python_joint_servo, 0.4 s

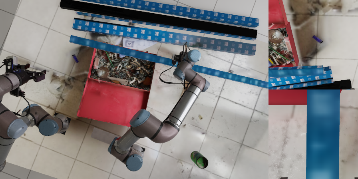R joints 75 -48 62 -102 -84 -293, 770 -356 122, -1 10 -100, 99 17 0, 88. L joints 73 -122 93 -88 -82 -16, 366 381 530, 48 -1 -88, -1 100 -2, 88. Camera 414 -140 1511, 4 1 -100, 37 -93 1
right.servo_j([1.317, -0.836, 1.078, -1.773, -1.472, -5.122])
right.gripper.move(0.088)
left.servo_j([1.269, -2.126, 1.621, -1.544, -1.439, -0.280])
left.gripper.move(0.088)

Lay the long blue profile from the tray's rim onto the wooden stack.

right.servo_j([1.320, -0.810, 1.085, -1.807, -1.473, -5.120])
right.gripper.move(0.087)
